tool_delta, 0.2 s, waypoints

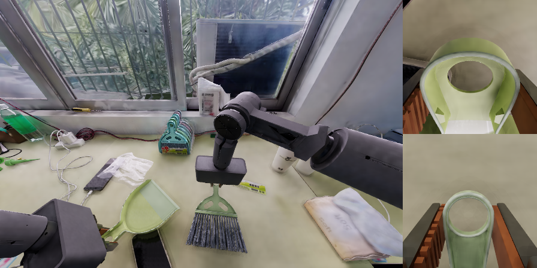R 57 396 228, 2 98 17, 100 0 -9, 23. L -238 394 76, 14 98 16, -78 1 63, 37. Base. Camera 458, 0 59 81, 100 -1 0

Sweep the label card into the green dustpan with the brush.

R500500500500500500477 L500500500500500500463 B495492509
